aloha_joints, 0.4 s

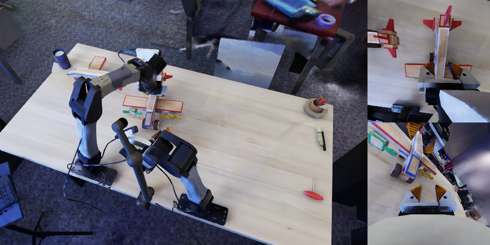R joints 76 108 42 7 77 11, 252 11 72, 97 -13 -19, 6 -68 73, 51. L joints -21 109 92 -57 -10 -31, 411 123 117, 33 6 -94, 19 -98 0, 58. Camera -246 -248 1037, 51 17 -85, 32 -95 0
[-0.360, 1.895, 1.607, -0.991, -0.175, -0.535, 0.60, 1.327, 1.880, 0.738, 0.117, 1.346, 0.190, 0.53]

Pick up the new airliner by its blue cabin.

[-0.351, 1.925, 1.587, -0.936, -0.175, -0.516, 0.60, 1.327, 1.880, 0.738, 0.117, 1.346, 0.190, 0.54]
